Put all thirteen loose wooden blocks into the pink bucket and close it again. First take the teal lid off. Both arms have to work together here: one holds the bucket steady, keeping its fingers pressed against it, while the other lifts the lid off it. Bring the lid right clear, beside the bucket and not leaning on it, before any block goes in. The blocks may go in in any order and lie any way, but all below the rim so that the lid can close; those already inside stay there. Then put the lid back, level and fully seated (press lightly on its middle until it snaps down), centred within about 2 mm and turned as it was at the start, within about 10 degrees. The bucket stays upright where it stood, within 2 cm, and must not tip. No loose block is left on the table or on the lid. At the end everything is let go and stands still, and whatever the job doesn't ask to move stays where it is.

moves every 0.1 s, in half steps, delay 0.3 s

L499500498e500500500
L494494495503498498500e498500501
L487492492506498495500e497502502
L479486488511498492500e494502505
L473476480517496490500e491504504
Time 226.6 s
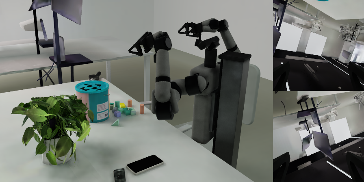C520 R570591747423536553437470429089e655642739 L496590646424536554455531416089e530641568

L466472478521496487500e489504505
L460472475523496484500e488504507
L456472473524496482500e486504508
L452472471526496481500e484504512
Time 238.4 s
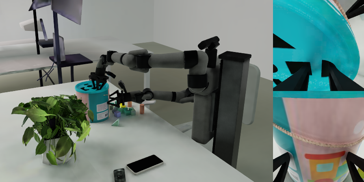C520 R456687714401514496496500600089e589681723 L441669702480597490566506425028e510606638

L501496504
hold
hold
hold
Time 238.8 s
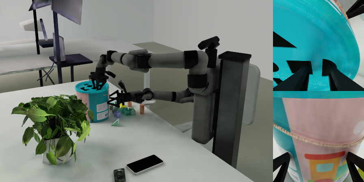C520 R455687714401514496496500600089e589681723 L441668703480597491566507425028e511606638

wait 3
L500500500500500500472
L500500500500500500472
L502502499499500498486
L502500499499500498488
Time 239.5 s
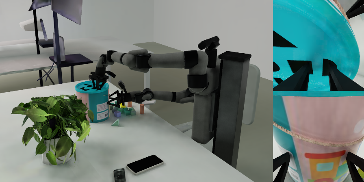C520 R456688714401514496496500600089e589681723 L441668703480597491566507425021e511606638

L500500500500500500488
L500500500500500500488
hold
hold
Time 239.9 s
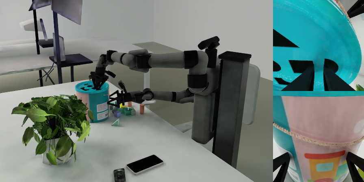C520 R456688714401514496496500600089e589681723 L441668703479597491566507425013e511606638

hold
hold
R500502500500500500495
R500504500500500500495
R500504500500500500495
R500504500499500498495
R499504498499500498495
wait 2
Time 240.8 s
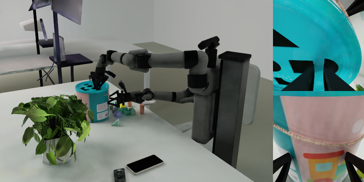C520 R456688714401513496496500600084e589681723 L441668703479597491566507425013e511606638

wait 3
R500504497 L501498502
R499506498 L501494502
R499506498 L501490504
R499508498 L501486504
R500510500e503516483 L502480506
R500510500e502518479 L502478506
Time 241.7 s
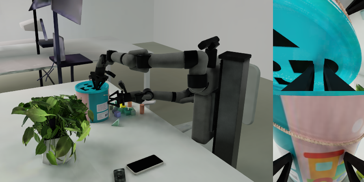C520 R456688714401513496496500600081e589682722 L441668703480597491566507425013e511605638

R502510499499500498495 L502472506
R500506497499500498495 L501476502e511482512
R499502498500500500495 L495474494e513480511
R500502500500500500495 L492470493
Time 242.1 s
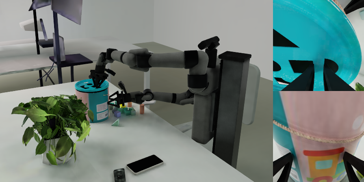C520 R456689714401514496496500600079e589683720 L441665704480598492566507425013e511604639

R499502498500500500495e501510487 L496482498
R499502498500500500495e501508487 L498494497
R500502497499500498495 L498500497
L496498495
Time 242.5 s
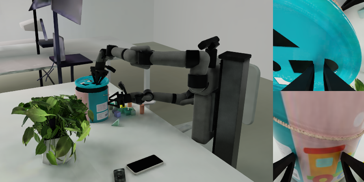C520 R456690714401514496495500600071e589684720 L441660704480598492565507425013e513602640

L495500494
L497500492
L499500496
L498500497
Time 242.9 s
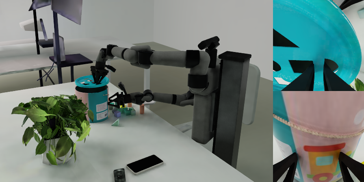C520 R456690714401514496495499600065e589685719 L441660704480598492565507425013e513601641

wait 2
L520496483
L541492468501496502490
L575488457
L597486454
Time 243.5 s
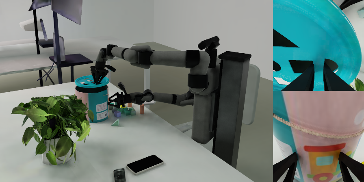C520 R456690714401515496495499600065e589685719 L442660703480598491565507425012e513600639

R536496506500502500524e534518500 L615486451
R571492510500500500524e569526507 L616486448
R602488532500502500513 L622500446
R617486551 L624516446
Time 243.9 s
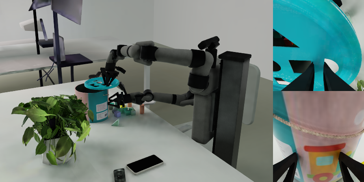C520 R457689714401514495495500600070e591685719 L460659695480598491567506426013e517592624

R617470558 L615544451
R610460563 L606566452
R608462560 L599584463499500498490
R608472557 L594588469
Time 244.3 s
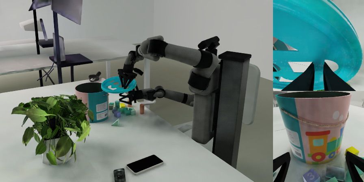C520 R476683719401513495495501600088e609688723 L485661686479597492566508426012e524584611

R607470558501498494500 L590598471500502497490
R604468555501498494500 L598608465498504494490
R603468553498498494500 L594608469
R615456572502500493500e565062616 L589608472
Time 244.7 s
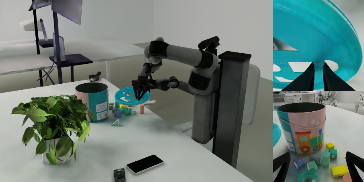C520 R498671734401511497497500600088e629681732 L504676678479597492567508426012e524586609

R632434599505504494500e525036548 L566604479499502498490e449584552
R654422633507512492500e508058477 L549600482499502498490e459584549
R656414646508518494500e500124428 L520574493
R653406648512520496500e501198396 L506556498501500502490
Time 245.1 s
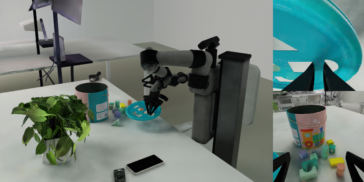C520 R512667736401511489489503599088e643649745 L521697672480598492566507426012e514598615

R628408632517518500500e506292396 L502538499
R587428592517512500500e511388420 L502528499
R534466532507502500500 L498514501500500503516e502500516
R507490510 L500508500498500501516e503492515
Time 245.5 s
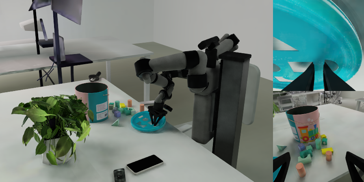C520 R533658751401514492493506600088e645601742 L525711671480598492566507425012e509610621

R503498508 L501502502500502500514
R501498509 L499498506
R501498509 L498500501
R503498508
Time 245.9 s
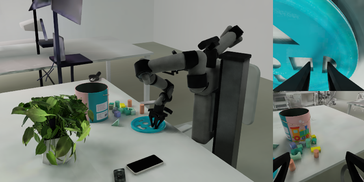C520 R540651758401515495496501600088e647589733 L526713670480597491566507425026e509612623

R502498506
R501498504
hold
hold
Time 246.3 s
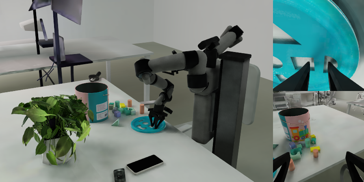C520 R540651759401515496496501600088e647589733 L525713670480597491566507425027e509611623

hold
L501472502
L504442502500498503500
L488420531508490494500
L470414561517484485500
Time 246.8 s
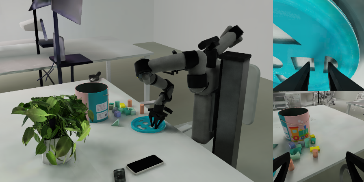C520 R541651759401515496496501600088e647589733 L525713670479597491566508425027e509610623

L451422585530474476526e521450455
L449438589534470468526e508484457
L445452587537468466515
L448462588538468465500
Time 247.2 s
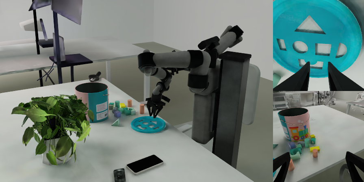C520 R541651759401515496496501600088e647589733 L522698680486599500571510430033e513601618

L457482583533470464500
L465492588533474464500
L480510584528480470500
L493530575522484476500
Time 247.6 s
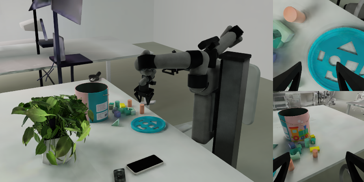C520 R541651759401515496496501600088e647589733 L512687698503597524584511447052e512601612

L508542549514492485500
L514546527506496491500
L508528511
L504512505
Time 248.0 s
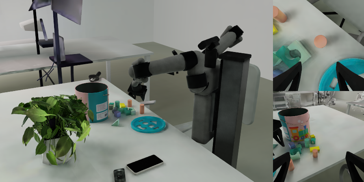C520 R541651759401515496496501600088e647589733 L505688716516588545593502463052e507611615

hold
hold
L507524510
L513546518
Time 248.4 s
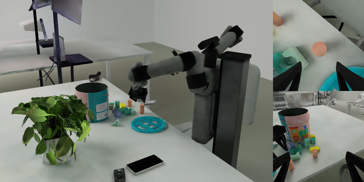C520 R541651759401515496496501600088e647589733 L506692718518587547593500464052e506616617

L519560526
L520562527
L512546523
L512530516
L504516509
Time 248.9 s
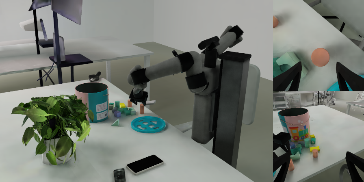C520 R541651759401515496496501600088e647589733 L507699721518586547593500464052e505621621

L504510505
L503506500500500500469
L503506500500500500469
L503506500500500500482
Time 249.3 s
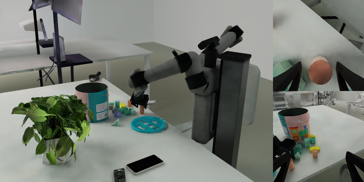C520 R541651759401515496496501600088e647589733 L509705725518586547593500464052e505625625

L504506499499500498494
L503506498499500498494
L503506498499500498494
L503506498499500498504
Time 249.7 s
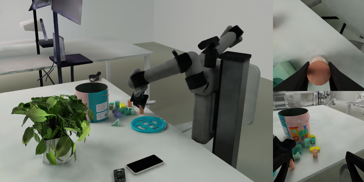C520 R541651759401515496496501600088e647589733 L509705725518586547593501464028e505625625

L502504499
L503504498
L503504498
L499474491499500498490
L497444485
L465404483
L437374492504500505490
L410368496511496512490
L406378494512496513490
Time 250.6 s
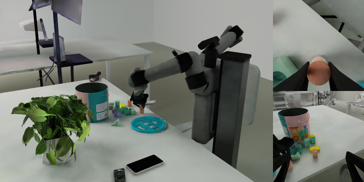C520 R541651759401515496496501600088e647589733 L508701723519587546593498464028e505622623

L403386496516498515490
L398382503520496520490
L396382504517494520490
L399382507515494517490
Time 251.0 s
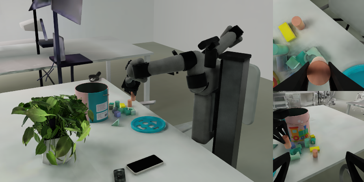C520 R541651759401515496496501600088e647589733 L495682721515585550594504465028e507612618

L387394508508494511490
L377410508500492507490
L385466509496492501490
L402508515494496495490
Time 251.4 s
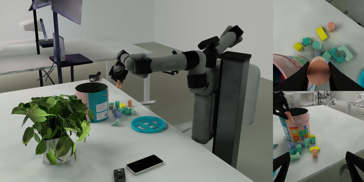C520 R541651759401515496496501600088e647589733 L471659722502580559594519471028e508605616

L426564524493498490490
L444602528493498488490
L471618531497500492490
L481618529
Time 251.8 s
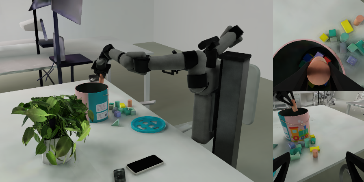C520 R541651759401515496496501600088e647589733 L445655721497582556595519477028e508607628

L486596515
L492578506
L492552503
L492532506
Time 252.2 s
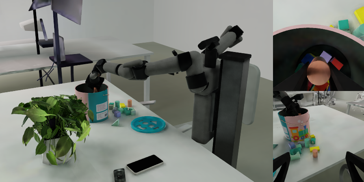C520 R541651759401515496496501600088e647589733 L438679725501584554596514477028e507619642

L495508511503500500514
L500494510503500500512
L492484499501500502509
L482472489501498504500
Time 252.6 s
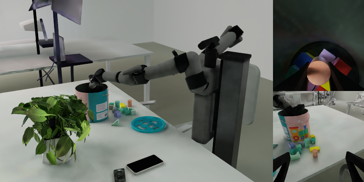C520 R541651759401515496496501600088e647589733 L436690724501585553596513477028e507625645

L485438486
L489406485
L491368474502498503515
L497352462502498503515
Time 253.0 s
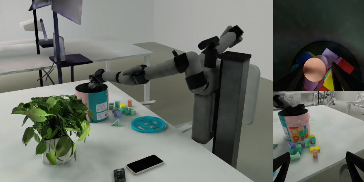C520 R541651759401515496496501600088e647589733 L435690724500584554597514478038e507626646

L506376454502500503509
L514404455
L514448475
L504474492
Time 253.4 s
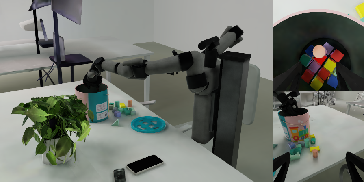C520 R541651759401515496496501600088e647589733 L435672719499585553597514479052e506616638

L502486503
L505486506
L504486505
L504486505
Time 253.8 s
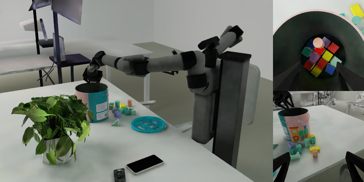C520 R541651759401515496496501600088e647589733 L436662712498585553597515480053e507609629

L504486505
L502490503
L500496500
L500498500
hold
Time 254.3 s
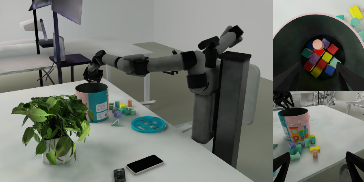C520 R541651759401515496496501600088e647589733 L437661713499584554597515479053e507609629

hold
L525494517
L549488533500502500500
L590488566499512498500
L618494587498520494500
L628522587495524494495
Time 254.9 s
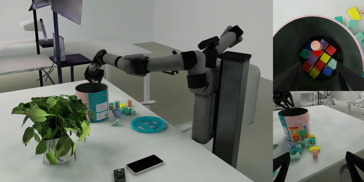C520 R541651759401515496496501600088e647589733 L438660713499584554597514480053e507609628

L622544579494524492495
L604574561493524490500
L593592556493522490500
L583614549493522490500
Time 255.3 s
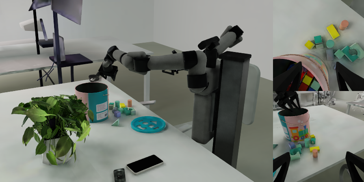C520 R541651759401515496496501600088e647589733 L462660730509585551594510467050e508608632

L570618548497520492500
L548606542498514494500
L533598535498508497500
L521572529
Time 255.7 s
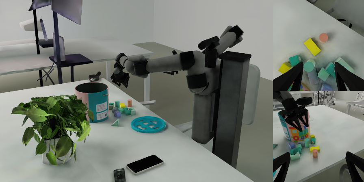C520 R541651759401515496496501600088e647589733 L481677741523586545588502452048e508615640

L519554526
L508530514
L499516506
L497506502
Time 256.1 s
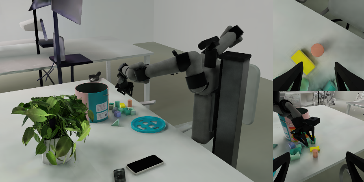C520 R541651759401515496496501600088e647589733 L487693747527586543585500448048e509624648

L496506501
L498504501
L498504501
L498504501
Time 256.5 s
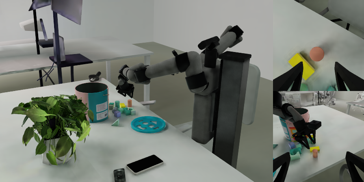C520 R541651759401515496496501600088e647589733 L488696748527586543585500447048e510626649

L498504501
hold
hold
hold
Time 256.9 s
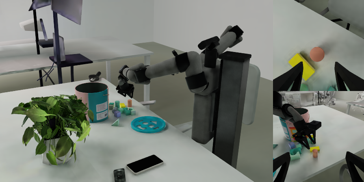C520 R541651759401515496496501600088e647589733 L488696749527586543585500447048e510626650

hold
L501522504
L501546509
L511560515
L518558521499498498500
L516538523
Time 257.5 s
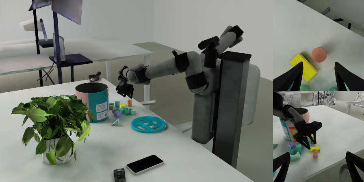C520 R541651759401515496496501600088e647589733 L487697749526586543585501447048e510626650

L515526517
L506512508
L501508502
L500502500500500500474
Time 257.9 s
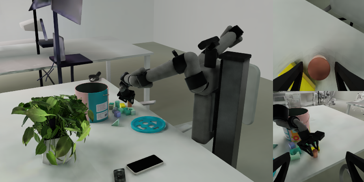C520 R541651759401515496496501600088e647589733 L489709753526587543586500448048e513633656

L500500500500500500474
L500500500499500498486
L500500500499500498495
L502500499500500500495
